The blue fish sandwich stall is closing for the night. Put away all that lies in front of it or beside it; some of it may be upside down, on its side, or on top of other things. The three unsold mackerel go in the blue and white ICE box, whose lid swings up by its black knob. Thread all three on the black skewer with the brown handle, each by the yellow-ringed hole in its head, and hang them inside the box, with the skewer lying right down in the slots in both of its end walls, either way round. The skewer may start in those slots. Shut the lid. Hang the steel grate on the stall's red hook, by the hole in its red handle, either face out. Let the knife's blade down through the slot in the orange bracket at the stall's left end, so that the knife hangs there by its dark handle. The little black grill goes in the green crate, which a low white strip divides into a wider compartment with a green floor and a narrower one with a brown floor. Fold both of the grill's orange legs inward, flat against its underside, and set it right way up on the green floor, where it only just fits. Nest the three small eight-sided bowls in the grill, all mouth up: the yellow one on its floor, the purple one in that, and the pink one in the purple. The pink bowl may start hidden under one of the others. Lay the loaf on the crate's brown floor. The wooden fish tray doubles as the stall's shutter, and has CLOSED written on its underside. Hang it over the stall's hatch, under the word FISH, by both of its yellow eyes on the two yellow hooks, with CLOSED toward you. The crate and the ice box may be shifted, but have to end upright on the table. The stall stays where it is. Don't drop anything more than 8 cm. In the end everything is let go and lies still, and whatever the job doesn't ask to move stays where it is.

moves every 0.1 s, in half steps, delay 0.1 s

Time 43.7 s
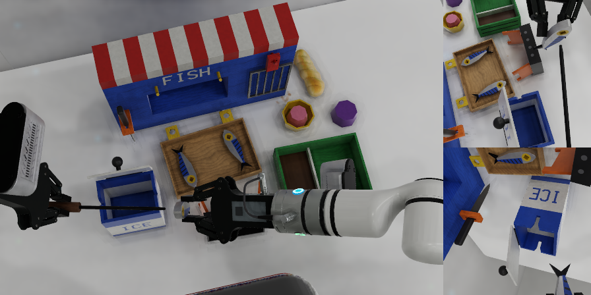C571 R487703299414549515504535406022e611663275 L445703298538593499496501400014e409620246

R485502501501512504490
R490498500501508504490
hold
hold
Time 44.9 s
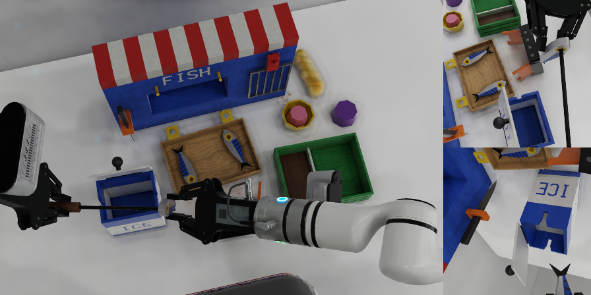C571 R482704300414547521497536407021e604671269 L445703298538593499496501400014e409620246

R487502501
R487502501
R485502501
R487500501
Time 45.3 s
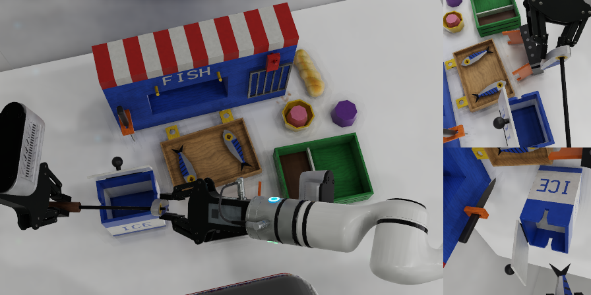C571 R479705300414547521497536407021e602672269 L445703298538593499496501400014e409620246

R487500501
R487502501
R487502501
R487502501
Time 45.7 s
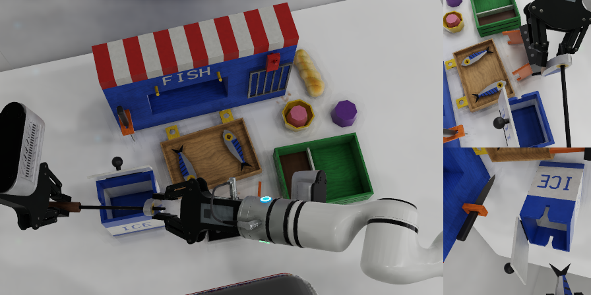C571 R476705300414547521497536407021e599673269 L445703298538593499496501400014e409620246

R485500501
R485500501e491496514
R487500501e490494516
R487500501
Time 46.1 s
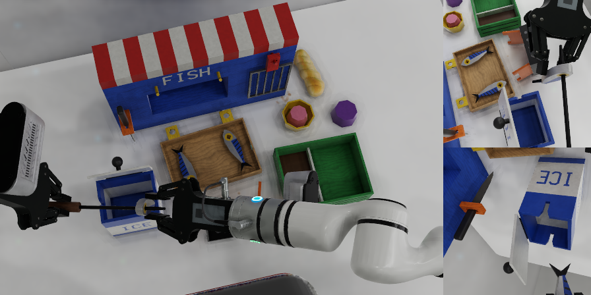C571 R474705300414547521497535407021e597673270 L445703298538593499496501400014e409620246

R487502501
R492500498
hold
hold
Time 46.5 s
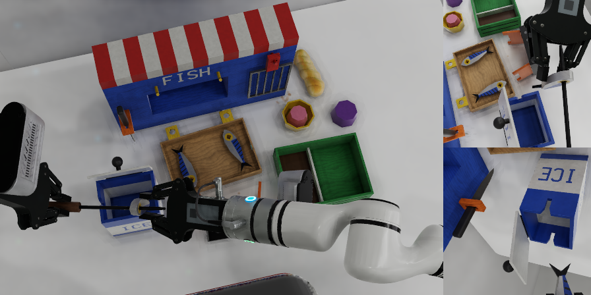C571 R472705300414547521497536407021e595673271 L445703298538592499496501400014e409620246

hold
R500500500500500500519
R500500500500500500519
R500500500500500500514
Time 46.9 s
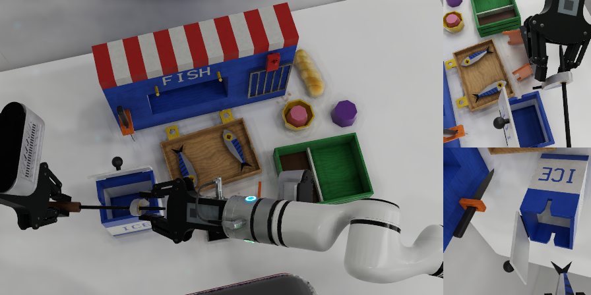C571 R472705300414547521497536407031e595673271 L445703298538593499496501400014e409620246

hold
hold
hold
hold
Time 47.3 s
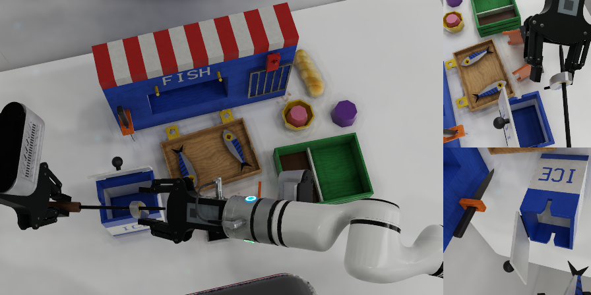C571 R472705300414547521497536407039e596673271 L445703298538593499496501400014e409620246

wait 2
R525500499
R549502499
R568516509502500490495
R568520515506498483495
R553534536516494463500
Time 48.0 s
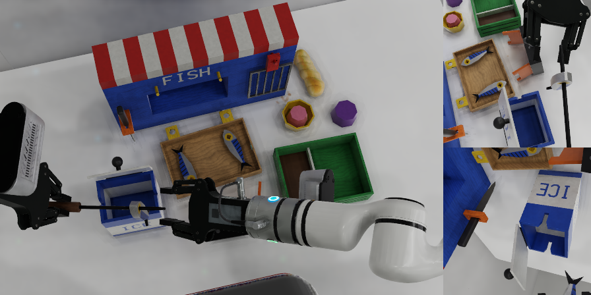C571 R481706300416550521499537407037e601669273 L445703298538593499496501400014e409620246

R537548555523492444500
R525546561526482440500
R522550558524472440500
R529550564523460442500
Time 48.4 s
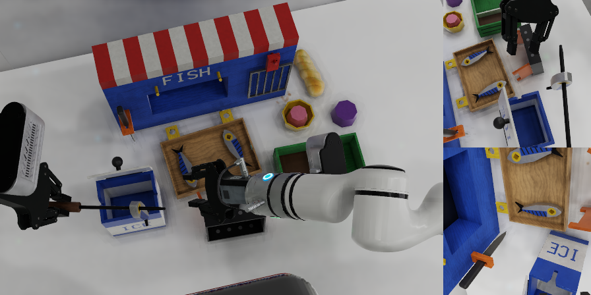C571 R489717310438575523524546415035e594660288 L445703298538593499496501400014e409620246

R529548562521450443500
R531546562518444449500
R528544557516438454500
R531542554517432461500
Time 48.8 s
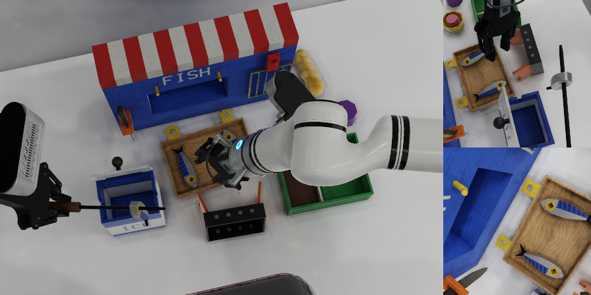C571 R496728322464592516572539443035e578644300 L445703298538593499496501400014e409620246

R527542543518426465500
R529542537521426468500
R528540533523424470500
R525534528522430476500
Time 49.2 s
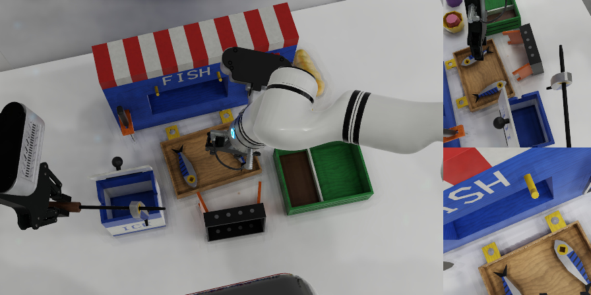C571 R502736332480597516598520499035e567640301 L445703298538593499496501400014e409620246

R523528524521436480500
R518522518518450484500
R515518514513464489500e505518495
R508510508507480495500e505516495
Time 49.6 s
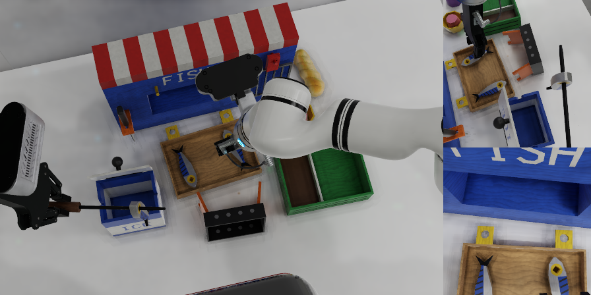C571 R506741336485597522592505540035e564641300 L445703298538593499496501400014e409620246

R506506499
hold
R503500503
R503500503
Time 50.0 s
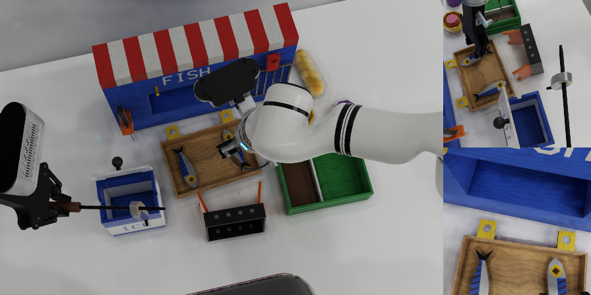C571 R507742337485596523588502548035e565643300 L445703298538593499496501400014e409620246

R503500503
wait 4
R497522503
R497542505498502498500
R497542497
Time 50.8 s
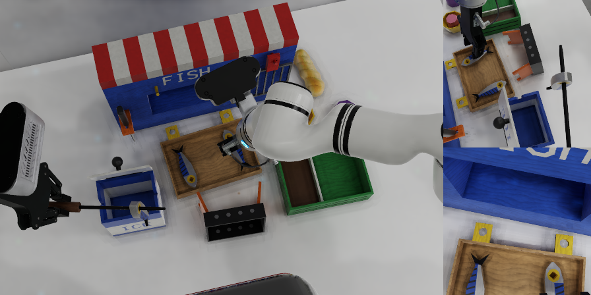C571 R508745338486596524588501547035e564644299 L445703298538593499496501400014e409620246

R491530496
R490524498
R492522498
R495514497500498502476
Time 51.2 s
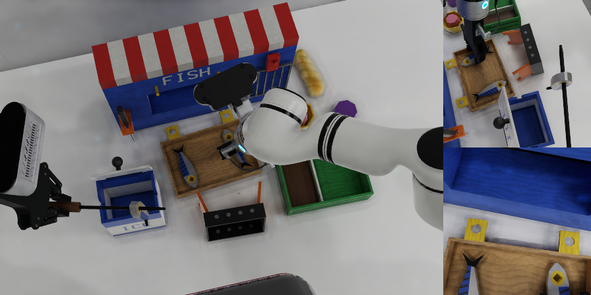C571 R507752339487596523588501547035e560648296 L445703298538593499496501400014e409620246

R495504497500500502476
R497500495500500500486
R498500498500500500490
R498500498500498500490
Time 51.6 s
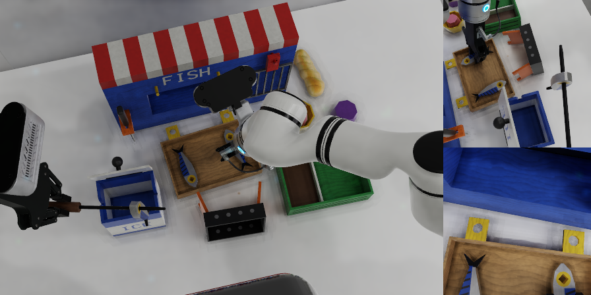C571 R507753338486596523588501547022e559649295 L445703298538593499496501400014e409620246

R498500498500500500490
hold
hold
hold
